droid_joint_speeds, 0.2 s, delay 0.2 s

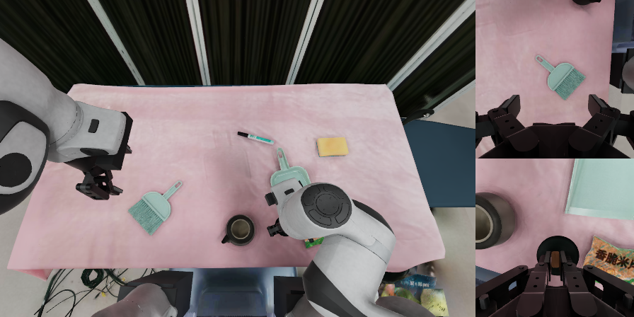R joints 64 -40 -58 -175 -53 136 -12, 250 -149 106, -1 -2 -100, 42 -91 2, 10. L joints -1 -40 1 -152 -1 112 44, 331 248 309, -1 -3 -100, -100 -2 1, 85. Camera 190 -10 757, 37 1 -93, 4 -100 0

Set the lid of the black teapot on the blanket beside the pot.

[0.05, -0.04, -0.08, 0.01, -0.08, -0.04, 0.04, 1.00, 0.00, 0.00, 0.00, 0.00, 0.00, 0.00, 0.00, 0.00]
